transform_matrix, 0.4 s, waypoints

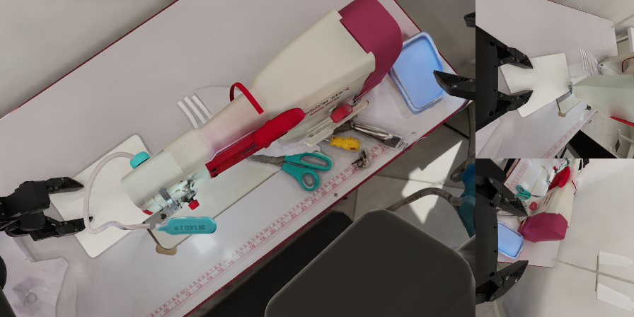R 266 -437 216, 76 31 -57, 39 -92 1, 108. L 448 232 17, -18 -58 -79, -95 32 -2, 61. Camera 174 58 1093, 15 -11 -98, -59 -81 0
right matrix: 0.527 0.388 0.757 0.266 0.227 -0.922 0.314 -0.437 0.819 0.006 -0.573 0.216; gripper: 0.108
left matrix: -0.260 -0.949 -0.181 0.448 -0.749 0.316 -0.583 0.232 0.610 -0.016 -0.792 0.017; gripper: 0.061

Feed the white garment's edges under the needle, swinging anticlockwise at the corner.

left matrix: -0.091 -0.994 -0.067 0.409 -0.763 0.113 -0.636 0.249 0.639 -0.007 -0.769 0.013; gripper: 0.060
